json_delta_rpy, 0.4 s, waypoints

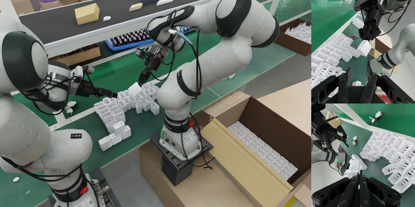R 245 -207 205, -14 73 -67, 51 -53 -68, 3. L 246 -63 222, -24 -79 -56, -83 -13 54, 56. Camera -465 197 901, 57 -41 -71, -58 -81 0

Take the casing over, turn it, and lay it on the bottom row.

{"right": {"position": {"x": 10.0, "y": 37.6, "z": 25.3}, "rotation": {"roll": 14.7, "pitch": -8.5, "yaw": 7.4}, "grip": 0.00}, "left": {"position": {"x": 4.7, "y": -15.2, "z": 22.0}, "rotation": {"roll": -17.4, "pitch": 6.1, "yaw": 4.3}}}
